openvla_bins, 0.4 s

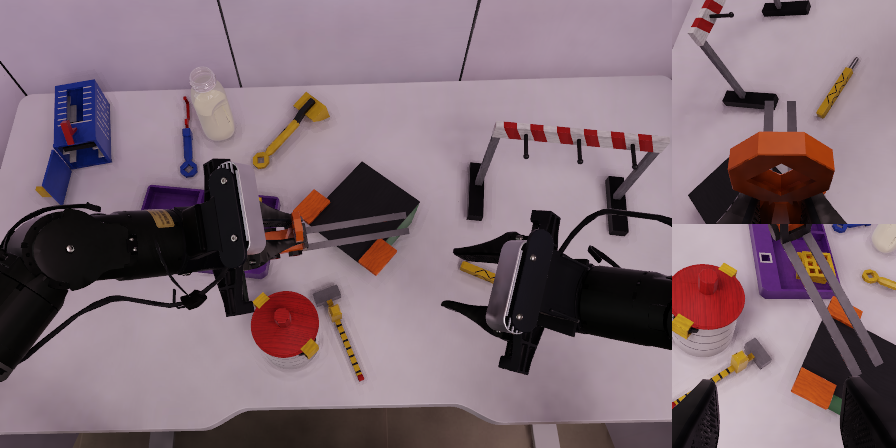R 124 55 569, -68 -6 73, 28 -94 18, 45. L -47 8 586, 76 -6 65, 17 98 -11, 14. Camera 850, -3 -44 -90

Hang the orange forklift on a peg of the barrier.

101 112 129 146 114 105 111 143 127 117 145 144 148 0
